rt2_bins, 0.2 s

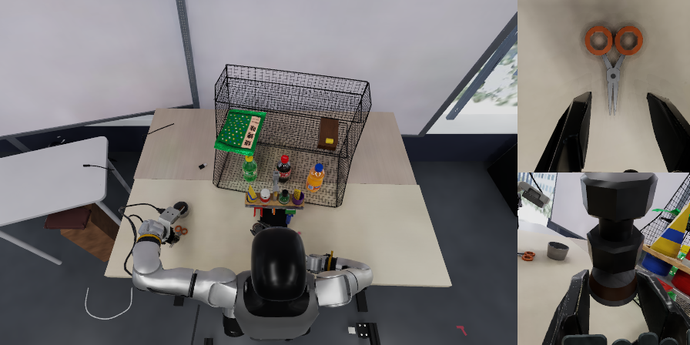R 230 51 118, 61 78 13, 71 -61 35, 34. L 225 356 44, 24 -12 -96, -41 -91 1, 42. Camera -150 38 1027, 55 1 -83, 0 -100 -1

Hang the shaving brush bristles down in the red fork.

0 138 128 111 125 171 102 255 128 128 128 128 128 128 124
